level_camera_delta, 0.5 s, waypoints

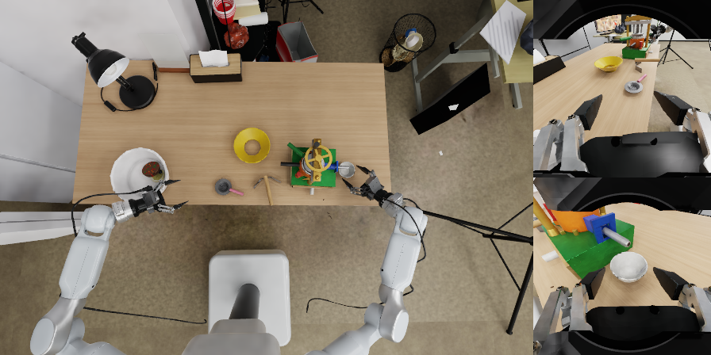R 355 1088 161, -58 48 66, 75 0 66, 85. L -322 1008 77, 85 37 37, 39 0 -92, 89. Camera 1127, 0 99 13, 100 0 0

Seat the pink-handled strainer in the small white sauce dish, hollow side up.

R486464453498495497445 L500500500500500500501
